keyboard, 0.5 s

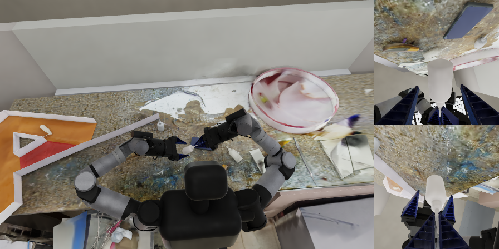R 28 958 524, -77 64 -5, 32 31 -90, 7. L -25 997 523, 78 59 21, -14 -17 98, 66. Camera 1166, -2 82 57, 100 2 0

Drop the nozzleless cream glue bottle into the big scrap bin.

R> s1 x7 L> d11 f8 w3 x66
